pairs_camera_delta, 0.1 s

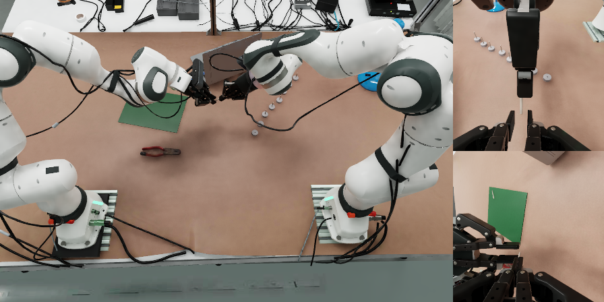R -18 -221 1072, -72 29 63, 70 28 66, 3. L -59 -218 1091, 69 29 66, 1 91 -41, 22. Camera 1076, 2 -40 -91

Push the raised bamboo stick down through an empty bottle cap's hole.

R: position x=+29 y=-4 z=-15 rotation rx=-0.1 ry=+3.4 rz=-1.5 grip=-3 | L: position x=-42 y=-15 z=-9 rotation rx=+1.1 ry=-0.3 rz=+3.1 grip=-1
